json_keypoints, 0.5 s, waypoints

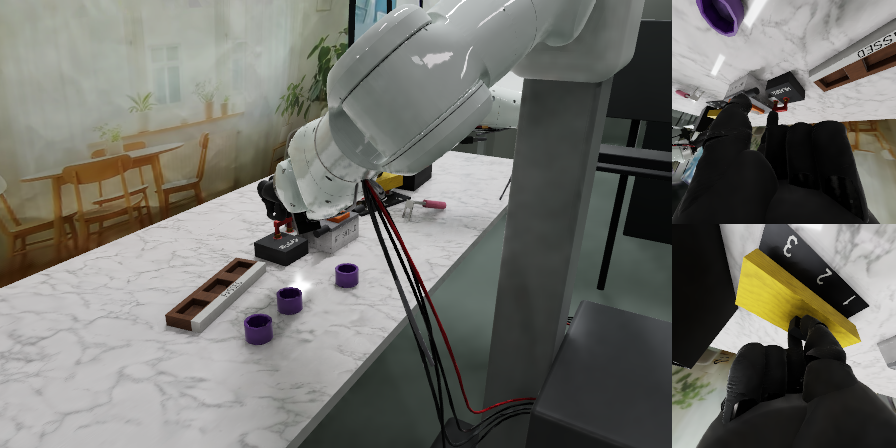R 474 -252 80, 9 33 -94, -96 29 0, 14, tips 9 -124 196, 6 -151 195, -9 -122 125, 3 -126 100, 12 -121 79. L 379 175 127, -3 -64 -76, 100 -5 0, 35, tips -25 117 220, -20 160 201, -22 125 120, -8 126 111, 4 126 102. Camera -162 904 496, 50 -77 -39, -84 -54 -1
{"right": {"points": [462.4, -291.0, 192.7, 490.0, -256.9, 79.7, 457.3, -247.2, 79.8], "thumb": [8.6, -123.8, 196.2], "index": [5.5, -151.1, 194.7], "middle": [-9.3, -121.6, 125.3], "ring": [2.8, -125.9, 100.1], "little": [11.7, -120.7, 79.3]}, "left": {"points": [382.5, 252.1, 218.7, 406.2, 173.5, 127.0, 351.3, 176.1, 127.1], "thumb": [-25.1, 117.1, 219.7], "index": [-20.0, 160.2, 200.6], "middle": [-22.2, 124.7, 120.4], "ring": [-8.0, 125.6, 110.6], "little": [4.4, 126.4, 101.8]}}

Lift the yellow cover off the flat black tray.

{"right": {"points": [548.3, -292.0, 205.9, 570.1, -255.7, 93.2, 550.9, -250.0, 93.1], "thumb": [8.6, -123.8, 196.3], "index": [5.5, -151.2, 194.8]}, "left": {"points": [382.4, 252.4, 218.5, 406.0, 173.7, 126.9, 351.3, 176.3, 126.9], "thumb": [-25.0, 117.0, 219.7]}}
